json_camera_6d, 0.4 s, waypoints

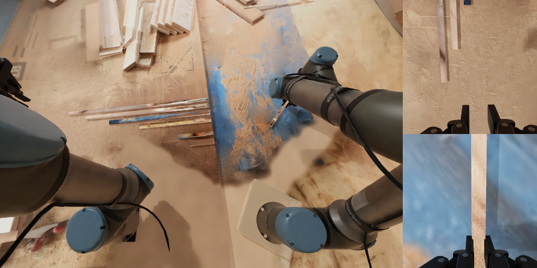R 429 -152 874, 4 37 93, 78 57 -26, 14. L -632 -113 611, 1 37 93, 10 93 -36, 23. Camera 755, 0 -36 -93
{"right": {"position": [0.429, -0.152, 0.874], "rotation": [0.620, -0.738, 0.267, 0.784, 0.566, -0.256], "gripper": 0.014}, "left": {"position": [-0.632, -0.113, 0.611], "rotation": [0.995, -0.094, 0.029, 0.098, 0.926, -0.365], "gripper": 0.023}}

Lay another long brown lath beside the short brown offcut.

{"right": {"position": [0.419, -0.168, 0.823], "rotation": [0.631, -0.730, 0.264, 0.775, 0.576, -0.261], "gripper": 0.000}, "left": {"position": [-0.632, -0.113, 0.611], "rotation": [0.995, -0.094, 0.030, 0.098, 0.926, -0.365], "gripper": 0.024}}
